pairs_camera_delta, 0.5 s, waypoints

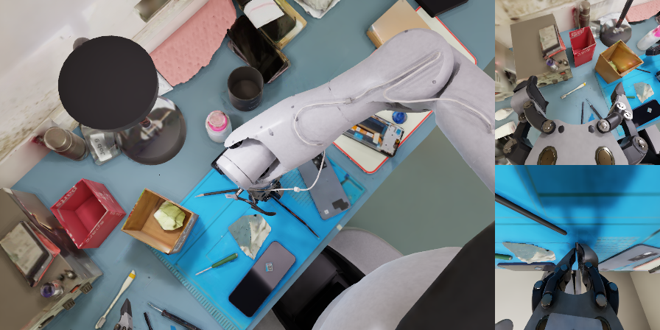R 52 68 985, 19 33 92, 67 -73 13, 4. L -272 267 728, -38 -63 68, 89 -45 9, 121. Camera 998, 0 -17 -99

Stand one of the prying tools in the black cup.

R: position x=+7 y=-21 z=-41 rotation rx=-0.5 ry=+0.1 rz=+0.2 grip=-4
